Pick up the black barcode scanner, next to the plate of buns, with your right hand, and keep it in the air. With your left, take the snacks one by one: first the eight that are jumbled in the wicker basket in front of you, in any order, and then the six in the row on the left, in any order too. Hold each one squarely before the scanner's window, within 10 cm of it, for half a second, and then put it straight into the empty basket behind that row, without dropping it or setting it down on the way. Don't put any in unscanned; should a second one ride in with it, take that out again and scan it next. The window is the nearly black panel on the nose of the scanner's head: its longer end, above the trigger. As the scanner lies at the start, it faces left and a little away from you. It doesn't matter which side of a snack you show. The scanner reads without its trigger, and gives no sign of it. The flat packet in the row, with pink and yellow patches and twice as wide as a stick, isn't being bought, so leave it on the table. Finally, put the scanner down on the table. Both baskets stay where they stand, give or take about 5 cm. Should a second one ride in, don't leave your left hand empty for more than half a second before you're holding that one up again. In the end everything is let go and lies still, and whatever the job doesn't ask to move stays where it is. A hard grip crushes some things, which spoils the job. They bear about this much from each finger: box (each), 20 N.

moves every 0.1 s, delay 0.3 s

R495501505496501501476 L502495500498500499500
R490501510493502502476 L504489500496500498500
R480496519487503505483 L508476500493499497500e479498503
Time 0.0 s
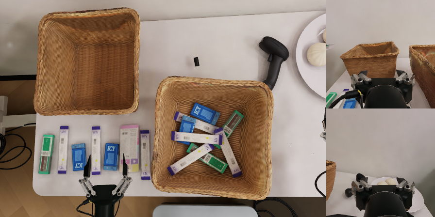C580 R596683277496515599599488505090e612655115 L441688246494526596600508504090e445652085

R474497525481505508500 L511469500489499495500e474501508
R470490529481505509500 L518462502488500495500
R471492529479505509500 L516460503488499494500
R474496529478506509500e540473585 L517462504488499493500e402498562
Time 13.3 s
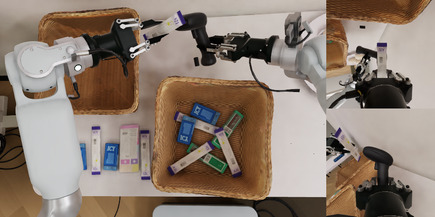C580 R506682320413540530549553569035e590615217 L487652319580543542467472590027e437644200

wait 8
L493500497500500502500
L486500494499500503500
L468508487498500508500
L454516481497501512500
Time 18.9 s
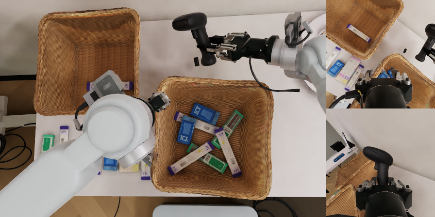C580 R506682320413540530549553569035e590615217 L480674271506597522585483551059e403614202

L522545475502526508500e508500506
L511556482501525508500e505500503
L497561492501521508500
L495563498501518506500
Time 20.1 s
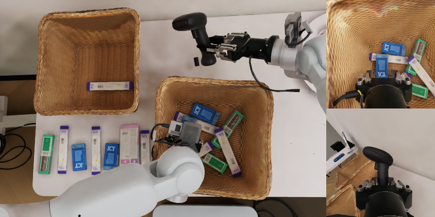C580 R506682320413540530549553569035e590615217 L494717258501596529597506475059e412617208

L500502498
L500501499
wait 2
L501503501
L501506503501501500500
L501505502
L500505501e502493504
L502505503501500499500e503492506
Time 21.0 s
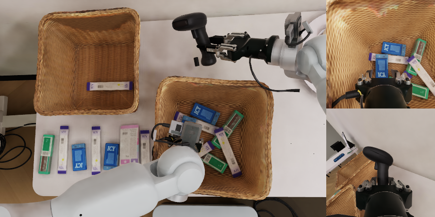C580 R506682320413540530549553569035e590615217 L494718259501596529596506475059e413617208

L500502505
L500503504502500500500
L501504505
L501504502
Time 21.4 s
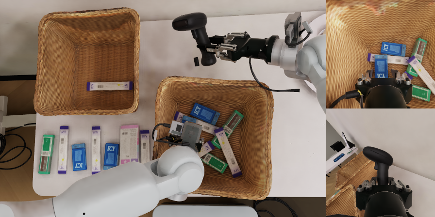C580 R506682320413540530549553569035e590615217 L494720259502596530596506474059e414616209

L500505502e503495504
L501506502e504495505
L500503503
L500504503
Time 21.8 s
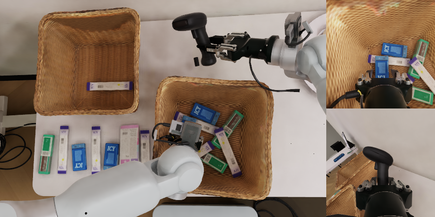C580 R506682320413540530549553569035e590615217 L494722260502595531596506474059e414616209

L501505503
L500504501501500500495
L500502499500500500495
L501501499500500500493e501494503
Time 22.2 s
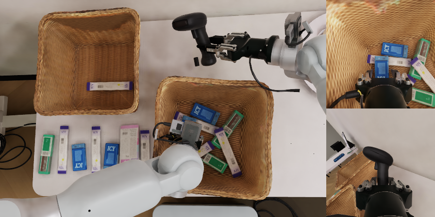C580 R506682320413540530549553569035e590615217 L494724261502595531596506474059e415615210

L501500500500500500493e501493504
L500499502500501500493
L500499502500500500493
L499499502501500500493
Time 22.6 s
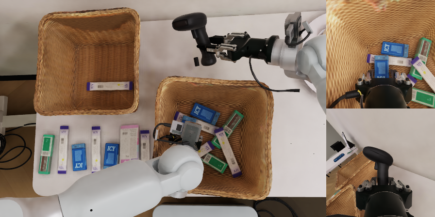C580 R506682320413540530549553569035e590615217 L494725261502595531596506474052e416615211

L500499501500500500493
L500500499500500500494
L500500500500500500495
L500500500500500500495
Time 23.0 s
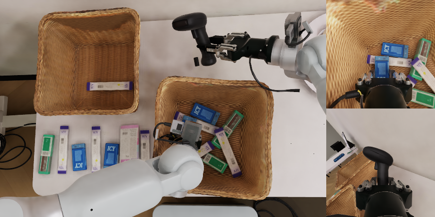C580 R506682320413540530549553569035e590615217 L495725261502595532596507474044e416614211

L500500500500500500506
hold
L500494499
L501488498
L500471500
L500456501
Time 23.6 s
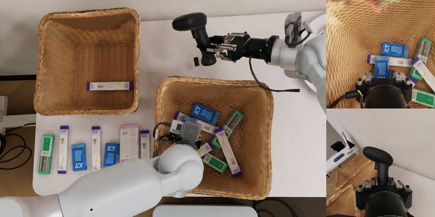C580 R506682320413540530549553569035e590615217 L494725261502595532596507474043e416614211

L500441509
L500434513
L497432524
L496434530502500498500
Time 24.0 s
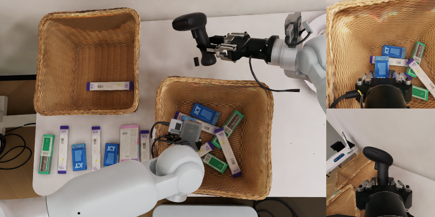C580 R506682320413540530549553569035e590615217 L494712260502595530596507474043e413608211

L491441539504498492500
L488447546505496487500
L484457549506494481500
L486462550507493475500e469493475
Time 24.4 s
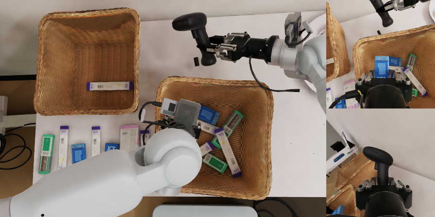C580 R506682320413540530549553569035e590615217 L493686269505595531596503473043e408596211

L482471547506492473500e471499473
L482475547507492474500
L483478547507491473500
L483480548506492473500
